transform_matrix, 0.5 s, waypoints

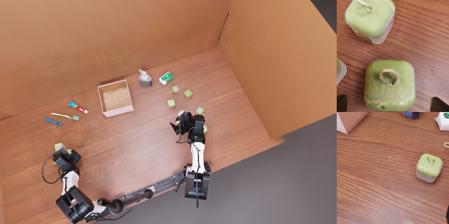R 311 -292 157, 78 31 -55, 36 -93 -2, 87. L 362 381 60, 59 22 -78, 35 -94 0, 65. Camera 3 -113 1429, 28 -11 -95, -37 -93 0
right matrix: 0.515 0.364 0.776 0.311 0.186 -0.931 0.314 -0.292 0.837 -0.017 -0.548 0.157; gripper: 0.087
left matrix: 0.728 0.350 0.590 0.362 0.275 -0.937 0.216 0.381 0.628 0.005 -0.778 0.060; gripper: 0.065

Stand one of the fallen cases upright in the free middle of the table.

right matrix: 0.531 0.525 0.665 0.343 0.324 -0.851 0.414 -0.301 0.783 -0.005 -0.622 0.168; gripper: 0.082
left matrix: 0.734 0.281 0.618 0.360 0.220 -0.960 0.176 0.373 0.642 0.007 -0.767 0.079; gripper: 0.066
